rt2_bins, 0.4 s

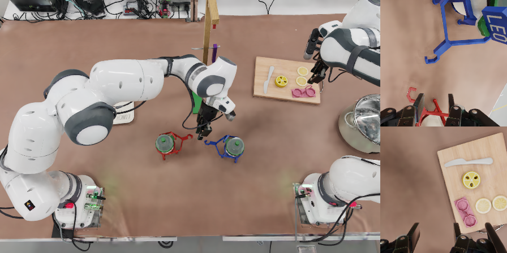R 416 -460 267, 0 1 -100, 92 -40 0, 50. L 228 -7 104, -48 26 -84, -87 -19 45, 35. Camera -92 24 1045, 36 1 -93, 0 -100 -1

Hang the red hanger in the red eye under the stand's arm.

0 128 128 128 128 128 128 105 130 139 121 171 103 141 148
